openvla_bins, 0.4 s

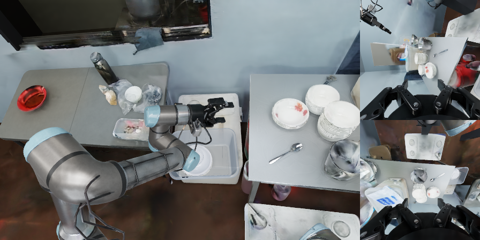R 581 33 666, 18 7 98, -98 1 18, 88. L 189 -29 954, 96 -5 28, -20 60 78, 88. Camera 1072, -16 -54 -83

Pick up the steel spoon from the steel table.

129 123 182 100 109 61 255 128 128 128 128 128 128 255
